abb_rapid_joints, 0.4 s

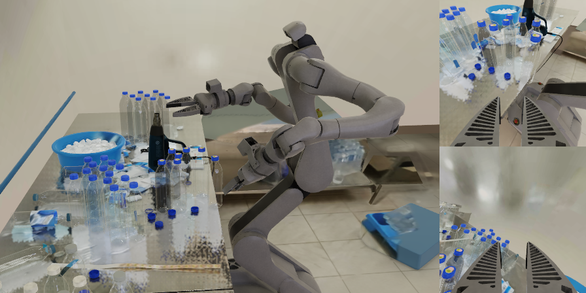R joints -100 -18 -25 -163 -25 -40 12, 322 -6 340, 90 43 -7, 43 -83 36, 52. L joints 143 38 -63 -134 -29 21 -64, 124 331 149, 42 -56 -71, -80 -60 0, 45. Base. Camera 283 1810 845, -7 -94 -34, -100 8 0
T_ROB_R: MoveAbsJ [-100.4,-18.0,-24.6,-162.5,-24.9,-40.2,12.2], vmax, fine, tool0;
T_ROB_R: g_MoveTo 51.9;
T_ROB_L: MoveAbsJ [142.7,38.2,-63.0,-133.8,-29.4,21.0,-64.4], vmax, fine, tool0;
T_ROB_L: g_MoveTo 44.8;
Set_base [0.0,0.0,0.0];

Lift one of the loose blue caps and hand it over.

T_ROB_R: g_MoveTo 52.1;
T_ROB_L: g_MoveTo 46.1;
Set_base [19.1,-2.5,0.0];
